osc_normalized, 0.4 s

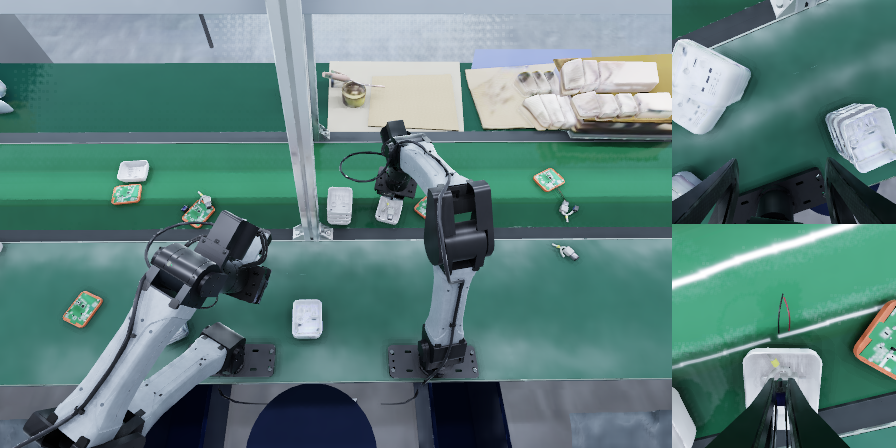R 421 -162 54, 16 -4 -99, -26 -97 -1, 10. L 135 166 184, 31 -11 -95, -34 -94 0, 60. Camera -103 -5 866, 47 0 -88, 1 -100 1

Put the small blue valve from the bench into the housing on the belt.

[-0.001, -0.002, 0.001, 0.000, 0.004, -0.001, 0.93, 0.000, 0.000, 0.000, 0.000, 0.000, 0.000, -0.22]
